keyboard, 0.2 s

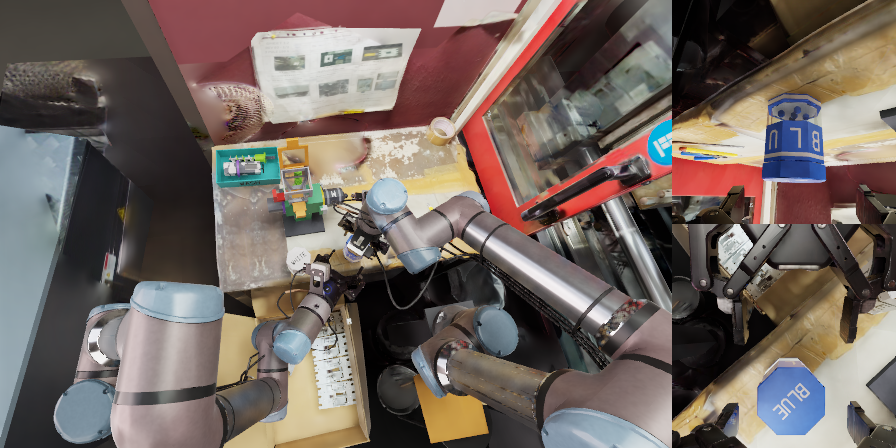R 155 864 261, -1 100 -1, -84 0 54, 88. L 120 882 212, 49 40 78, -85 2 53, 88. Camera 982, 9 94 34, 100 -10 0

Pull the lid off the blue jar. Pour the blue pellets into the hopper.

R> x1 L> x1
